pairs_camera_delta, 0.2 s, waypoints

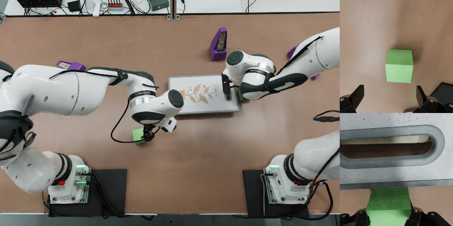R 418 -111 1103, 44 31 84, 0 -94 35, 59. L -139 75 964, -45 36 82, 22 93 -29, 89. Camera 1041, -2 -35 -94

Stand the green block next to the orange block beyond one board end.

R: position x=-7 y=+3 z=+1 rotation rx=+0.2 ry=-0.7 rz=-0.5 grip=-40 | L: position x=+18 y=+5 z=-3 rotation rx=-2.4 ry=+3.1 rz=-1.3
